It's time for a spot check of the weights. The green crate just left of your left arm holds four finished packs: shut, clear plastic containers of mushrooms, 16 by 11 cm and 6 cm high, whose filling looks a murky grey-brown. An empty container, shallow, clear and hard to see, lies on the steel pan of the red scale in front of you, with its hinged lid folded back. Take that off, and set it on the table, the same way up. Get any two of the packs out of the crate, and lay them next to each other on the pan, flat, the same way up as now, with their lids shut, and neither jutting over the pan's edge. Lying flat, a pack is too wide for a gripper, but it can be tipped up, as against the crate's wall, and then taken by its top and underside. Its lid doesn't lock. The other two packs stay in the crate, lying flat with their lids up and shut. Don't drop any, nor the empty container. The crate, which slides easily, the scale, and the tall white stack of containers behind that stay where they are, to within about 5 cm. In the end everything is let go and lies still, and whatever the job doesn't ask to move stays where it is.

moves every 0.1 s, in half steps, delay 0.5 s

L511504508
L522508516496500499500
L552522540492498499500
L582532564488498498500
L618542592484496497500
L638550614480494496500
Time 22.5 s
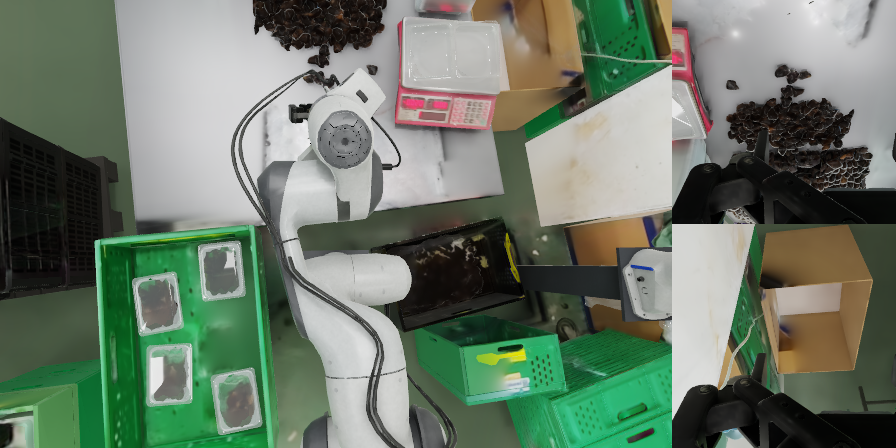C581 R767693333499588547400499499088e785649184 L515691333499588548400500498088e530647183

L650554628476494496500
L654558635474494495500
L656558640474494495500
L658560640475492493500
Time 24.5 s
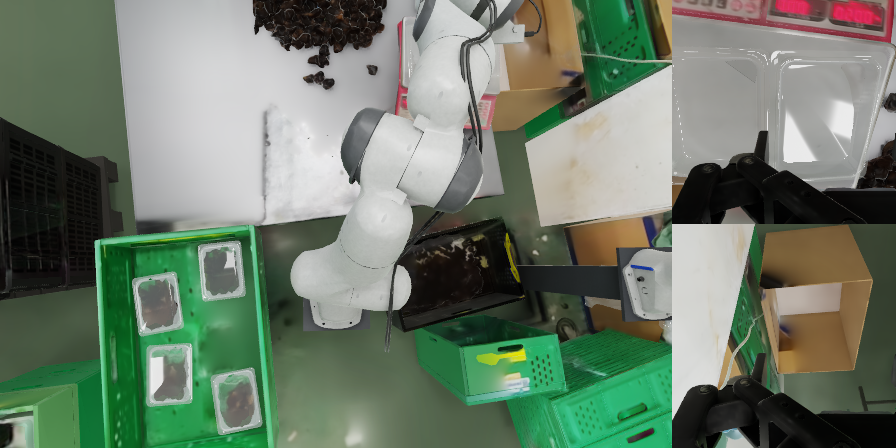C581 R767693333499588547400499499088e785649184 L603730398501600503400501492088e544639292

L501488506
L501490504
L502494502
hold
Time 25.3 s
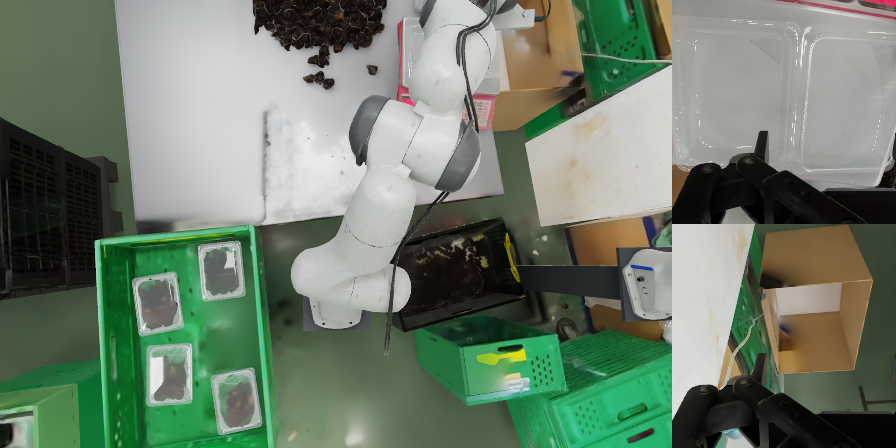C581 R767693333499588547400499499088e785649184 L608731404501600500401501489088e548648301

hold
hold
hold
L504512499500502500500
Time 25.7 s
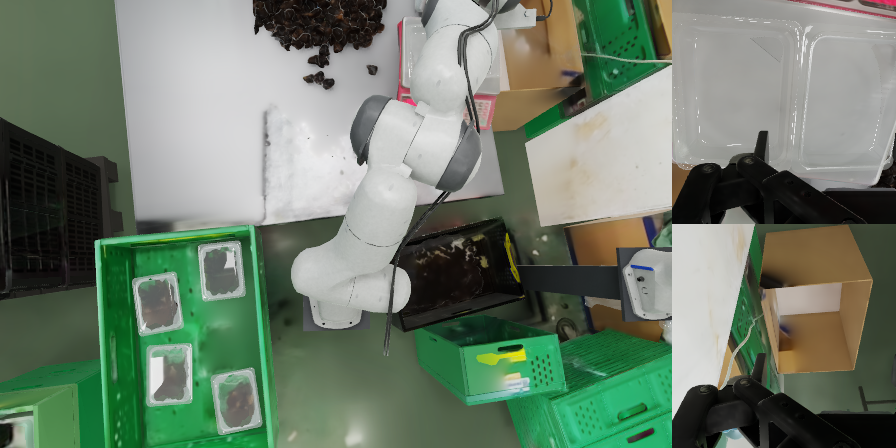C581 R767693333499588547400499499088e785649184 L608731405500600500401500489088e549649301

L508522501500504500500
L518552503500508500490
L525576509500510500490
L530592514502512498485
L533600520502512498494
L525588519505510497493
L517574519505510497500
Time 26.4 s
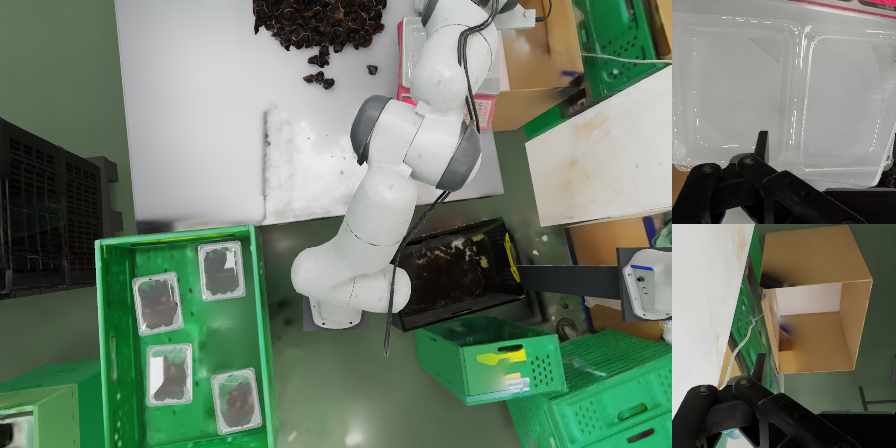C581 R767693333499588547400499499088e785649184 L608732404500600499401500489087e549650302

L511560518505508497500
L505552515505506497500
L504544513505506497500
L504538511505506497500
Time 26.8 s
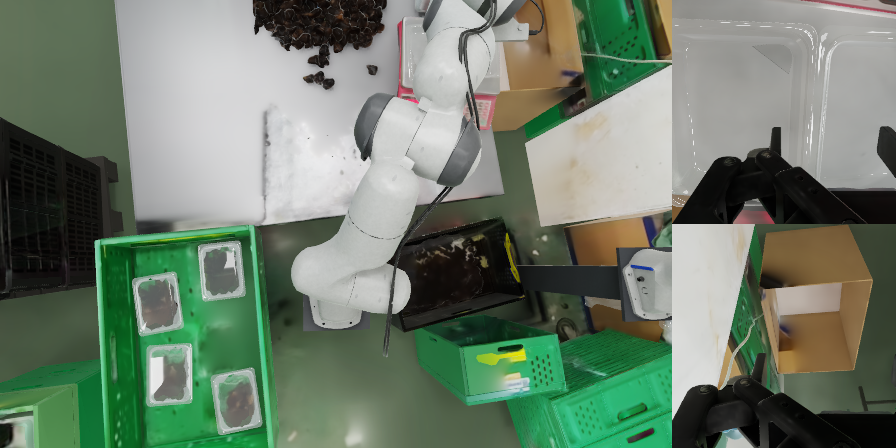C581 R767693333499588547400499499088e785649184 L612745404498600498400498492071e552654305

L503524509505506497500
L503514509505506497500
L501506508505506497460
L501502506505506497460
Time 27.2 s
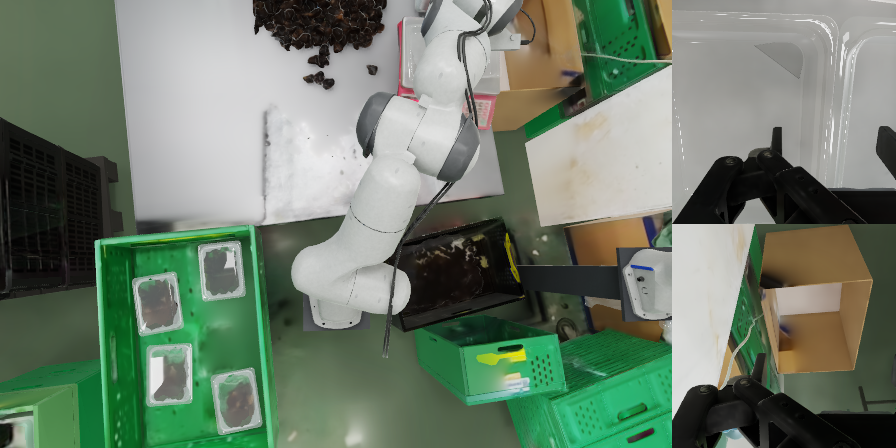C581 R767693333499588547400499499088e785649184 L613755405498600498400498493069e553658308

L501502506505506497460
L501502506505506497460
L500504502502504498460
L500506500502504498460
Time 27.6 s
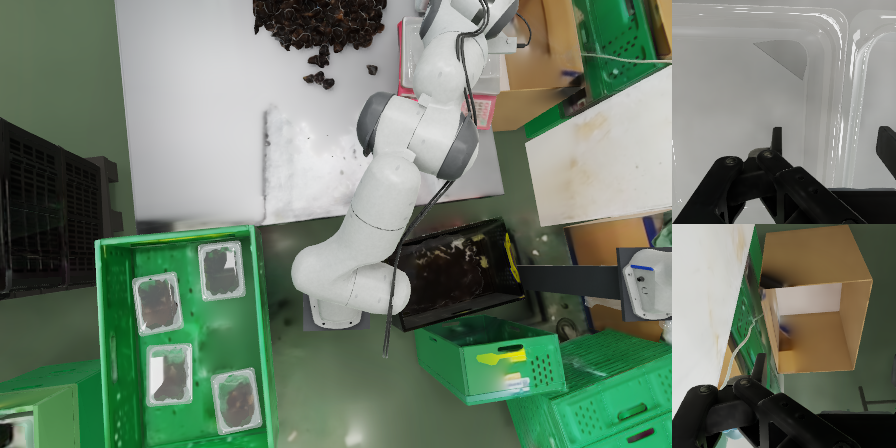C581 R767693333499588547400499499088e785649184 L614758406499600498400498493069e553660308

L498506500500502498460
L498506498500502498460
L498504498
L496504497
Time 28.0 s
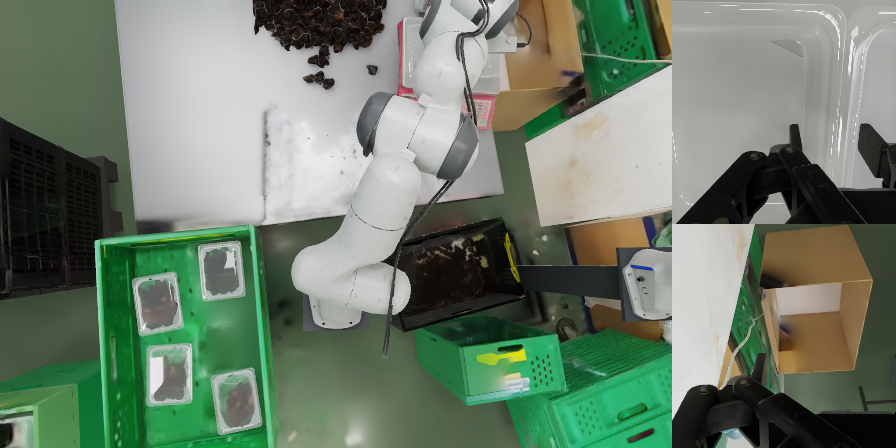C581 R767693333499588547400499499088e785649184 L614758407499600499400499495046e553660308

L496504497
L496504497
L498504498
L498504498
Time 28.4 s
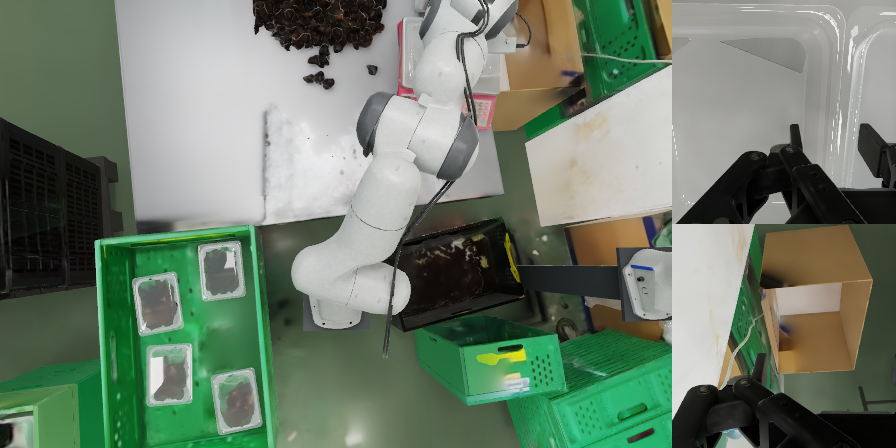C581 R767693333499588547400499499088e785649184 L614758407500600500400500496046e553660308

L498504498
L498504498
L498504498
L498504498
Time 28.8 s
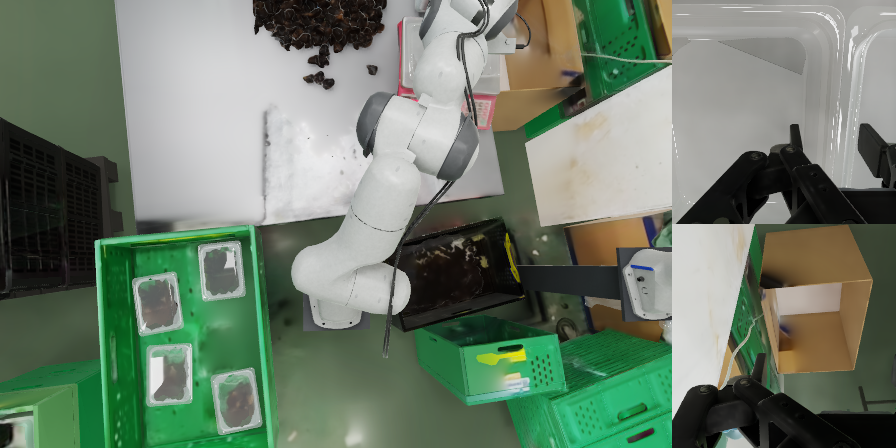C581 R767693333499588547400499499088e785649184 L614758407500600501400500496046e553659308

L498504498
L498504498
L498504498
L498504498
L498504498
L498504498
L498504498
L497492495
L493478495
L485450491
L476420486
L437420464
L401428440498496502490
L363452416496494501490
L341468402498494500490
L332480395
L329484390498494500490
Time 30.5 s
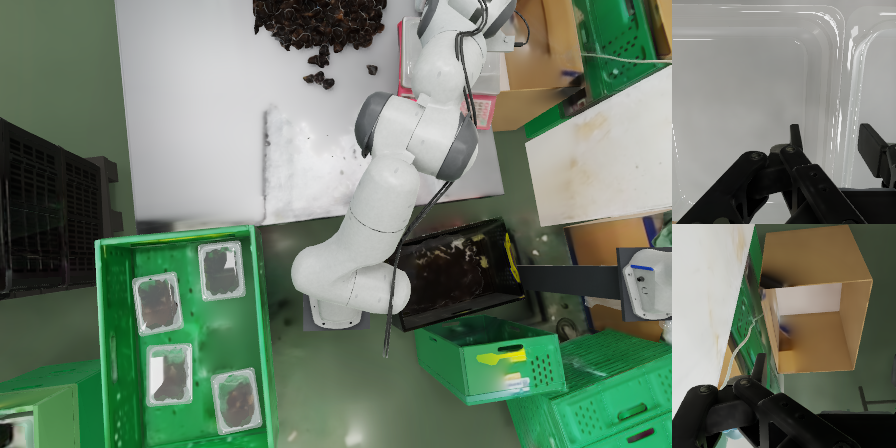C581 R767693333499588547400499499088e785649184 L612755408500600501400500497046e551657307

L333482387
L339480390
L343480392502496500490
L346480397
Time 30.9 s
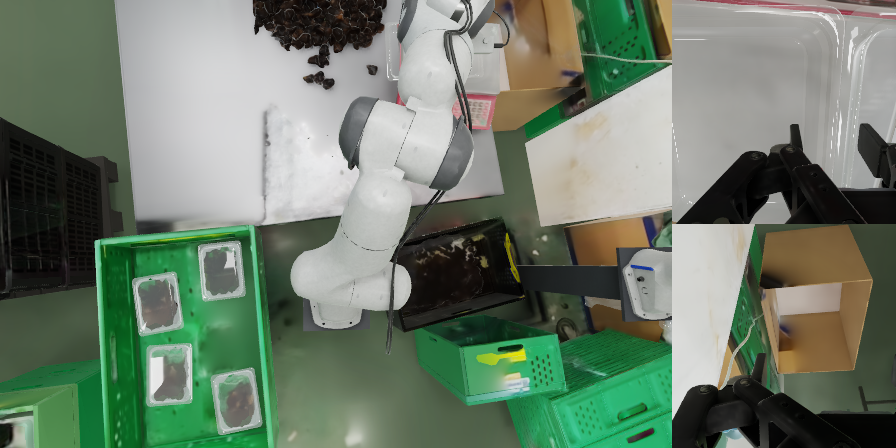C581 R767693333499588547400499499088e785649184 L592751400500600500400500495046e543645299

L358490405
L369502414502496498490
L391526428
L409548441
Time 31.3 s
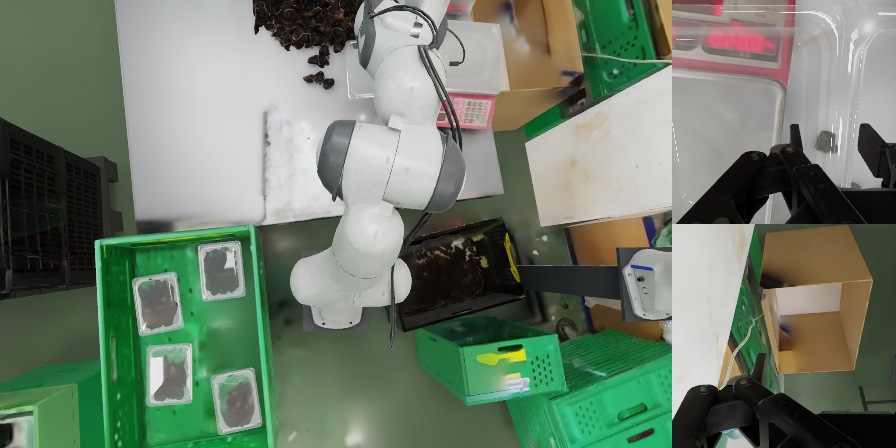C581 R767693333499588547400499499088e785649184 L565753387500600499400500493046e534633286

L431574455
L447594468
L459604480
L465610490
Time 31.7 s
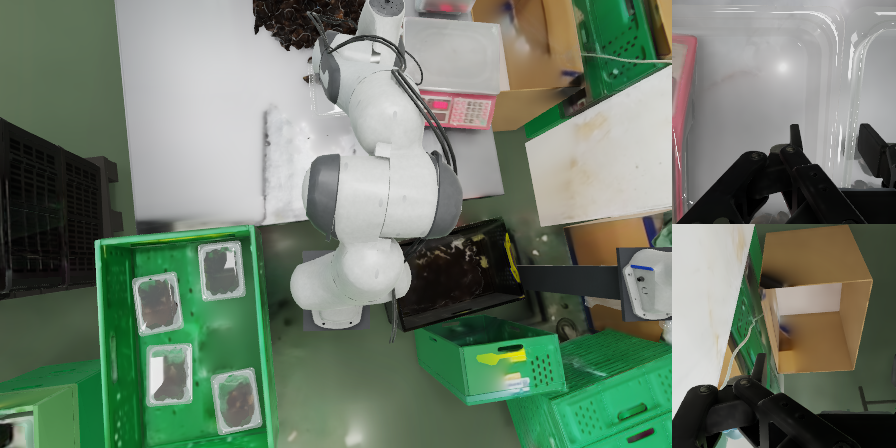C581 R767693333499588547400499499088e785649184 L540756373499600499400499491046e530627275

L481590505
L493568515
L504544525
L509528528
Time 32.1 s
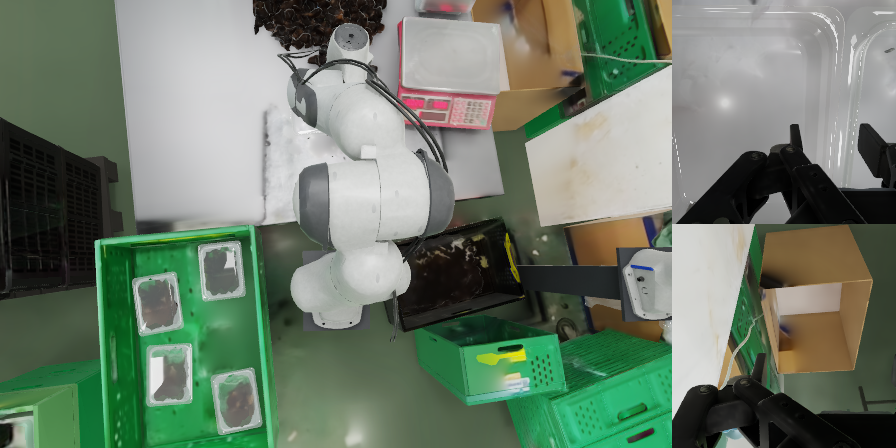C581 R767693333499588547400499499088e785649184 L526768364500600500400500490046e527627275

L509512530
L507500532
L507500530
L509500530
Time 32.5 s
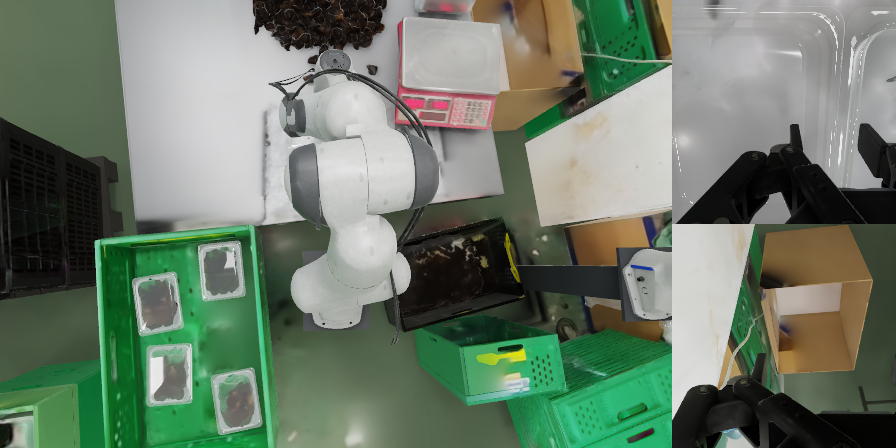C581 R767693333499588547400499499088e785649184 L521783360501600500401501489046e524631283

L509500530
L507500530
L507500528
L509500520
L508500510
L508500499
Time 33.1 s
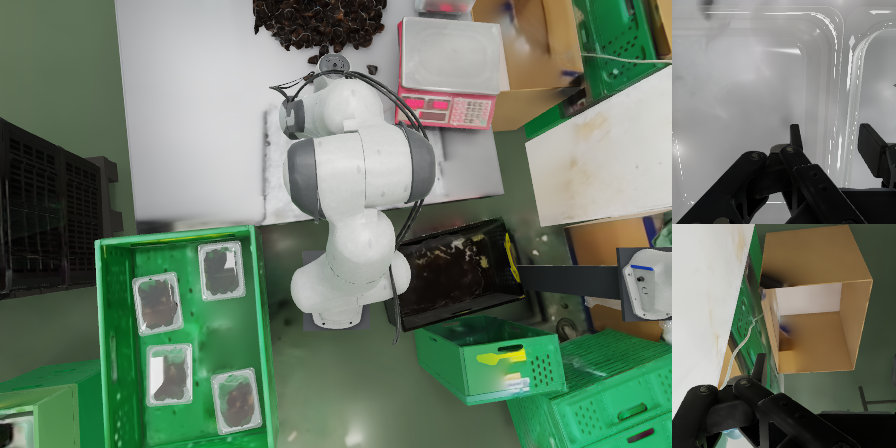C581 R767693333499588547400499499088e785649184 L521786360501600500400501490046e524633285

L507500495
L505500493
L503500492
L503500492
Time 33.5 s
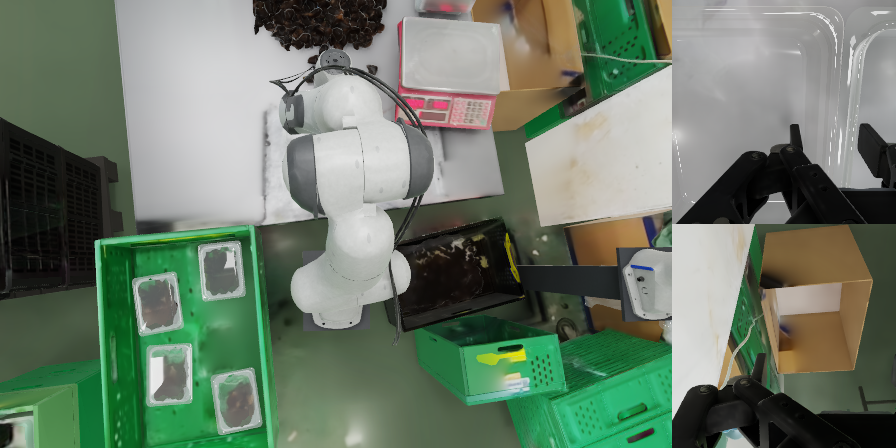C581 R767693333499588547400499499088e785649184 L521786364500600501400500492046e523634287

L501500492
L501500492
L501500494
L501500494
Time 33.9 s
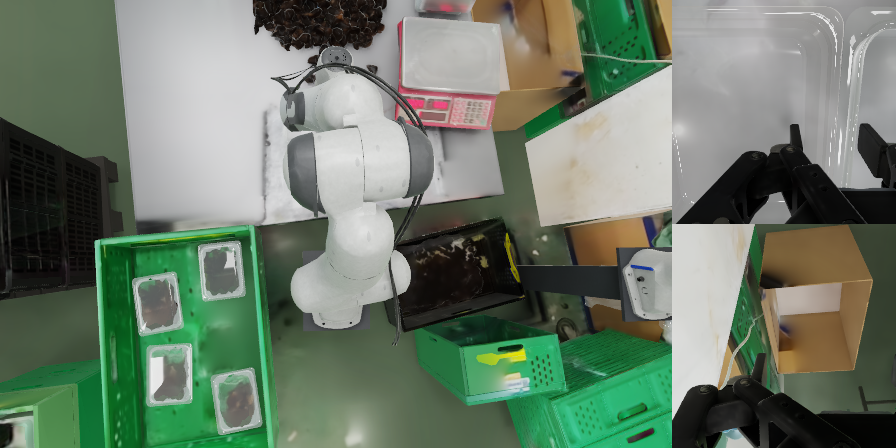C581 R767693333499588547400499499088e785649184 L522786364500600501400500491046e523634287

L501500494
L501500494
L501500494
L499500494
L499500494
L499500494
L499500494
L499500496
L499500496500500500522
L499500496500500500522
L499500496500500500522
L497498504502500500517
L497492516504500501508
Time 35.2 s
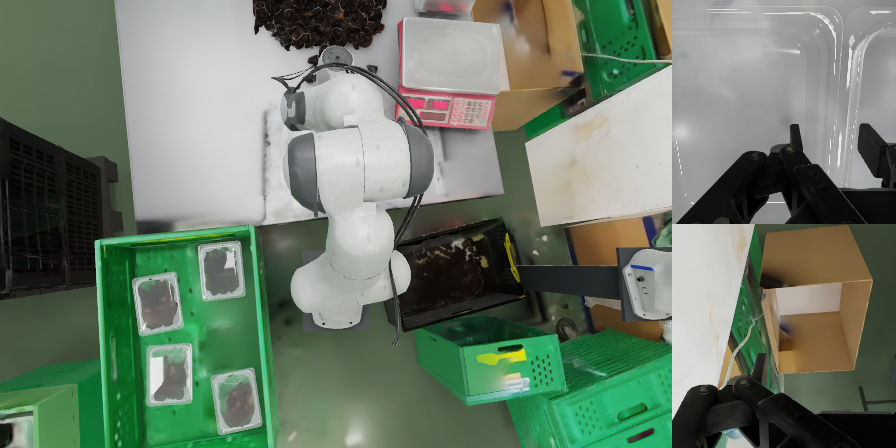C581 R767693333499588547400499499088e785649184 L522786364500600500400500491046e524634287

L496488522
L496488522
L497490518
L496494511
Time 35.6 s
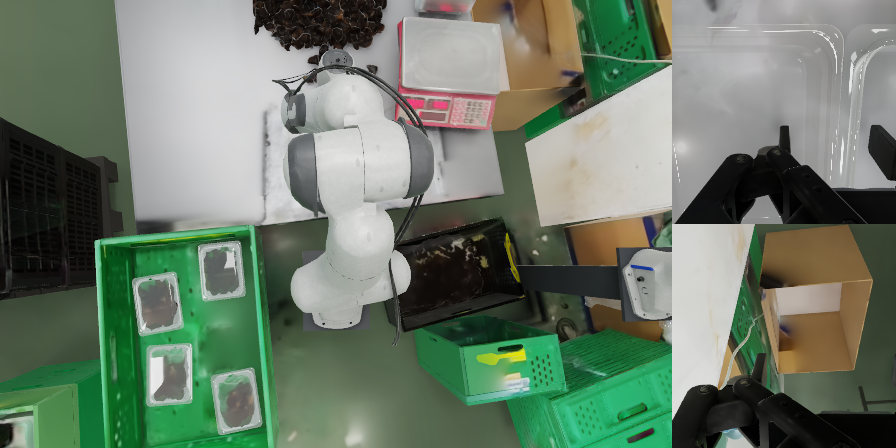C581 R767693333499588547400499499088e785649184 L523787361500600498400500491068e524634287

L497498506
hold
hold
hold
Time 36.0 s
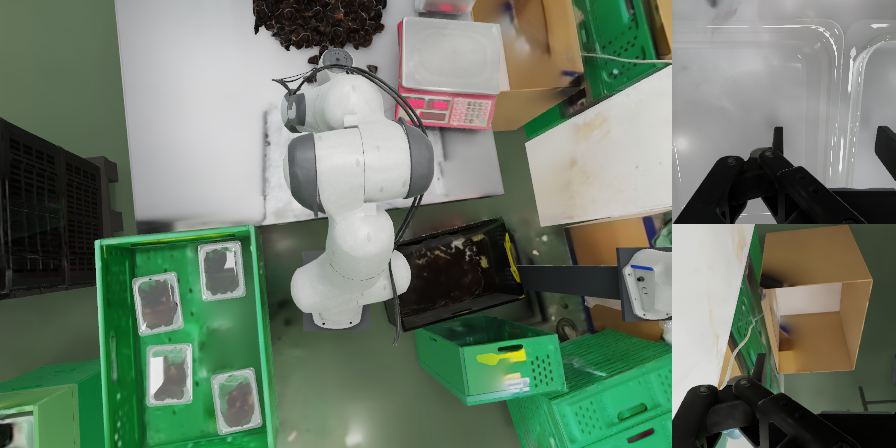C581 R767693333499588547400499499088e785649184 L523786362500600499400500491068e524634287

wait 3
L498488500
L496476499
L492440499
L489410496
L465390480492492497500
L445384468487486492500
L406394449480472484507
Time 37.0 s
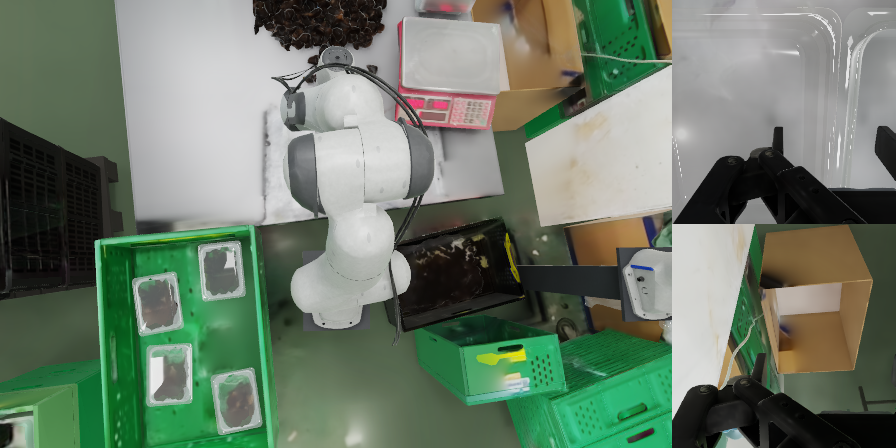C581 R767693333499588547400499499088e785649184 L522785364500600500400500491068e524634286

L376410435474464477507
L355424427470456472510
L350432428469454470500
L361438426473454469512
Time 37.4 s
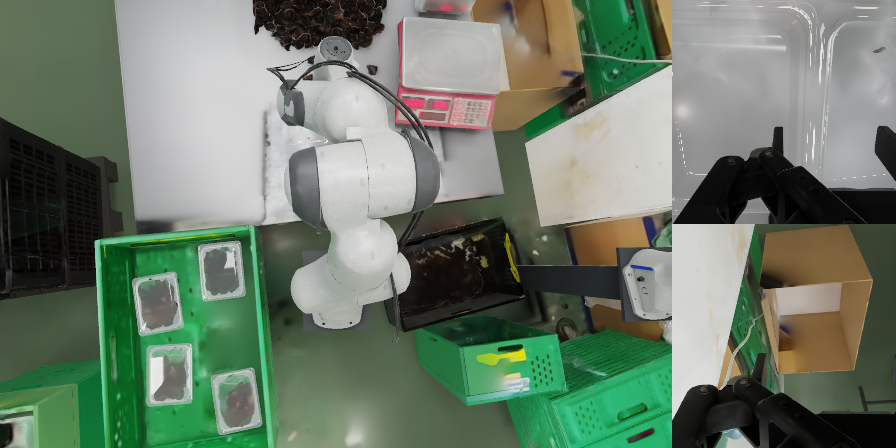C581 R767693333499588547400499499088e785649184 L518775364499600500401499488068e524630280

L373442426475454469508
L389450417481456470508
L398456411487456471500
L413464397493456472500
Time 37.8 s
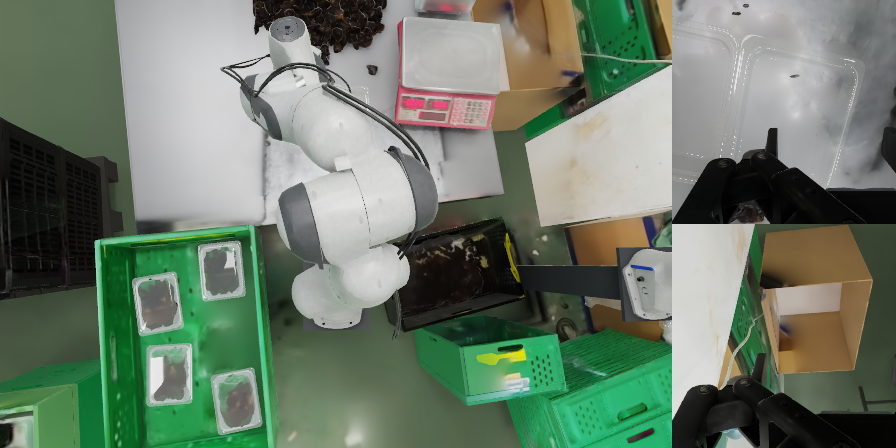C581 R767693333499588547400499499088e785649184 L497761355507599488406503466077e521626270

L423468387499458473500
L438470369508458477500
L451468357514460480500
L465470343519460483500
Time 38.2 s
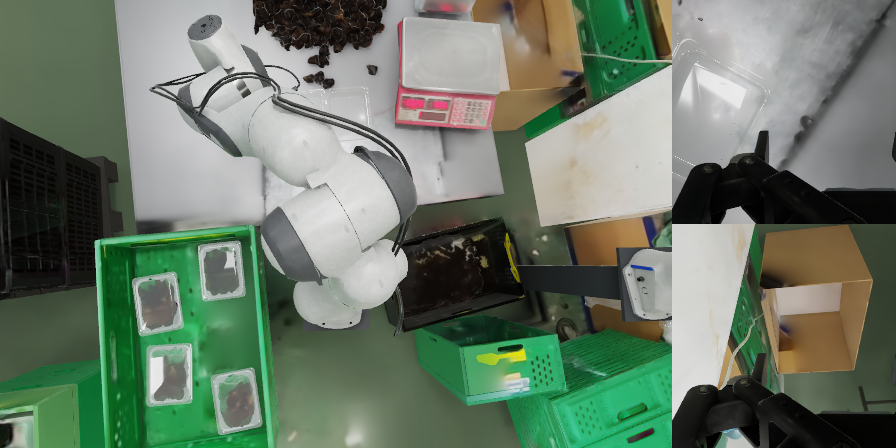C581 R767693333499588547400499499088e785649184 L473752340521596480419506442087e515626267

L475472335523460484500
L479472334525460486500
L481474336527460487500
L478474340528462489500
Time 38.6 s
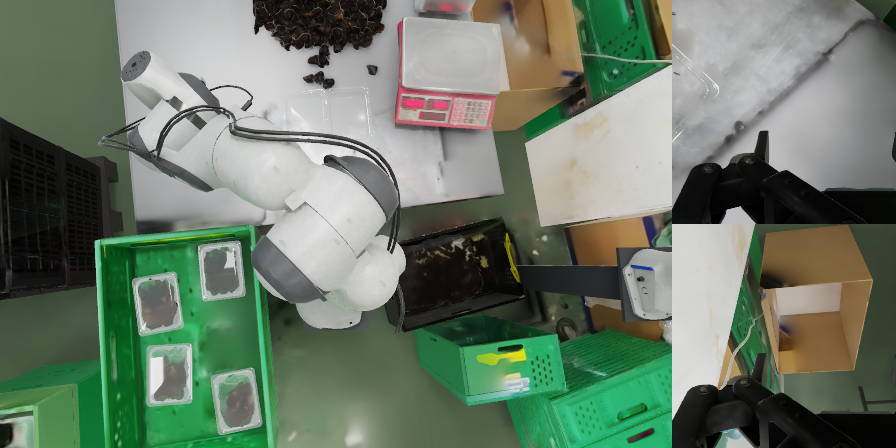C581 R767693333499588547400499499088e785649184 L456749320533593483437509423087e511625262

L475474345528462489500
L470476348528462491500
L464476351528462491500
L459480354528464493500
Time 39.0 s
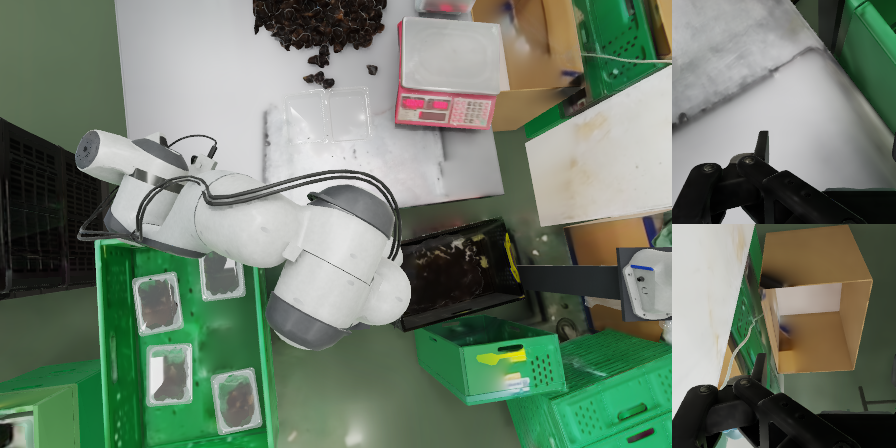C581 R767693333499588547400499499088e785649184 L445746288540592499460517410087e513623249

L452482357527464497500
L451500363526470501500
L452516370527476507500
L458542381526484515500
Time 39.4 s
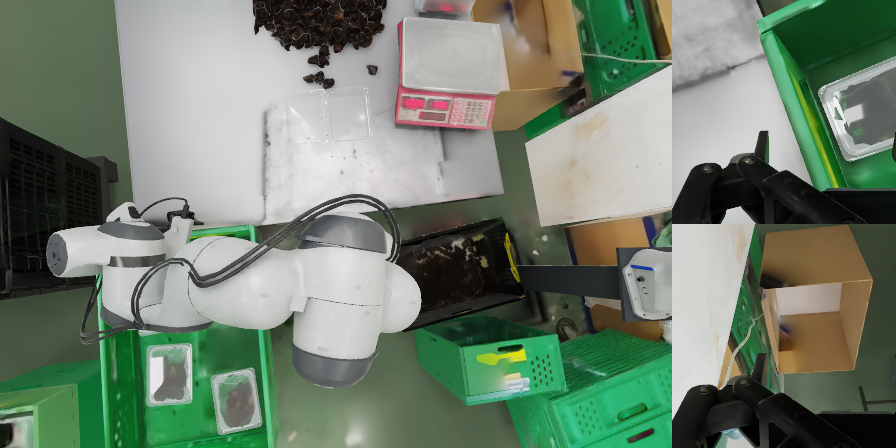C581 R767693333499588547400499499088e785649184 L440744263541590515479525405087e515622241

L463558388527488521500
L469582399525496531500
L475600404523500541500
L482616409522504547500
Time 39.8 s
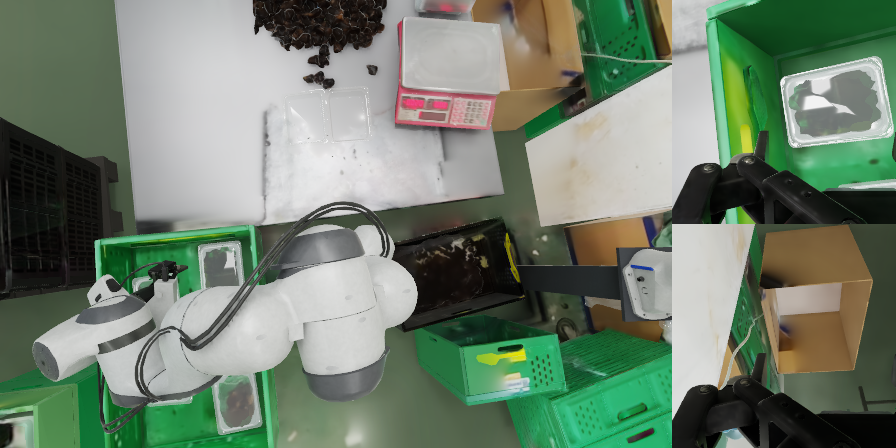C581 R767693333499588547400499499088e785649184 L434742238535588532499535406087e512623237

L491628415523506553500
L495620426520508548500
L496610434516508546500
L490584455512508535500
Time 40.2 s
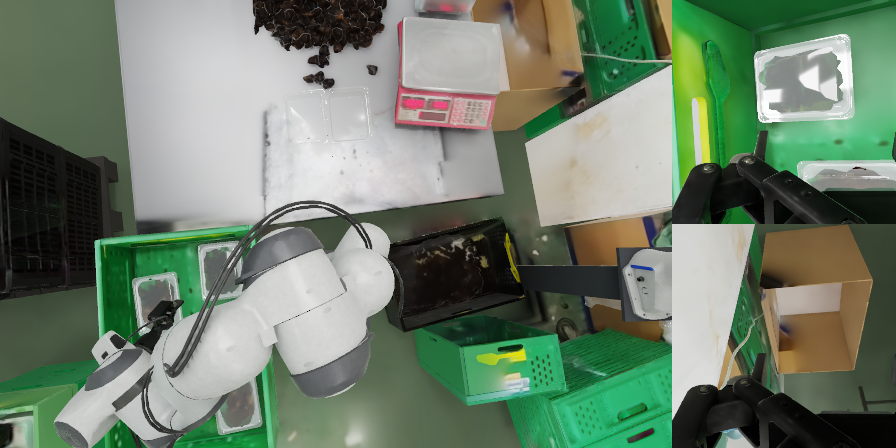C581 R767693333499588547400499499088e785649184 L432750219523586545503546411087e503626237

L483560472507506528500
L476534488505506519500
L470516497503506515500
L471506501502504513500
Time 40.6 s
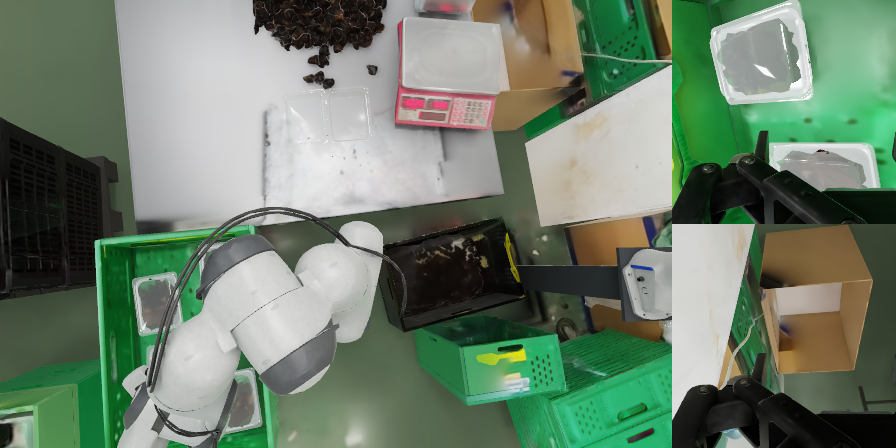C581 R767693333499588547400499499088e785649184 L433767206504584555491555417087e491631236

L473502503502504511500
L475502504503502509500
L477502504503502509500
L481502505503502507500
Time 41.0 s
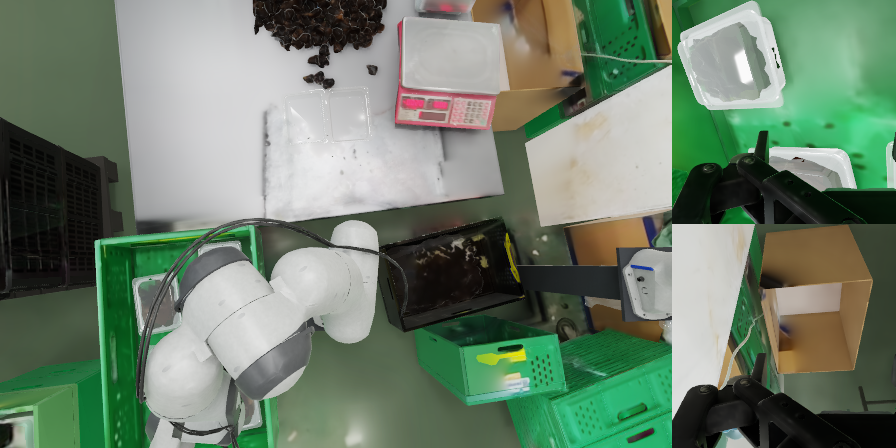C581 R767693333499588547400499499088e785649184 L434776200496582558485557419087e483636233

L489502502
L496502501
hold
hold
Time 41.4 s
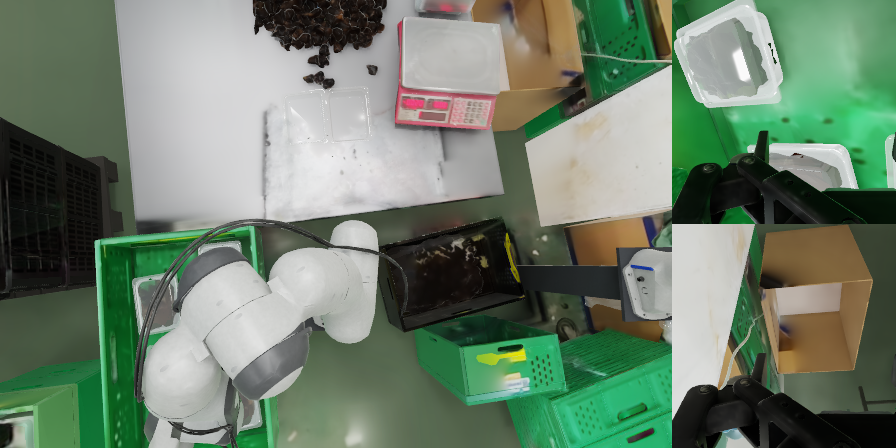C581 R767693333499588547400499499088e785649184 L433776200495581558483556419087e482637233

L501496504
L502496502
hold
hold
